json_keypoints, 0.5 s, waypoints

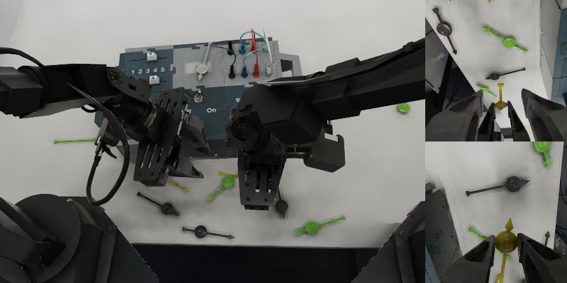R 121 -14 100, -1 -6 -100, -100 7 1, 20. L 138 82 129, -10 -47 -88, 98 -20 0, 39. Camera -105 6 706, 44 9 -90, 3 -100 -8
{"right": {"points": [122.4, -7.0, 220.1, 141.3, -15.2, 100.2, 101.2, -12.5, 100.4]}, "left": {"points": [149.9, 138.0, 234.1, 167.4, 75.8, 128.7, 109.4, 87.6, 128.7]}}

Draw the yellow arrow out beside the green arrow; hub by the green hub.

{"right": {"points": [121.9, -3.6, 232.5, 138.3, -13.7, 112.6, 101.6, -9.8, 113.0]}, "left": {"points": [148.0, 128.9, 233.2, 165.8, 65.5, 128.6, 107.5, 78.1, 128.1]}}
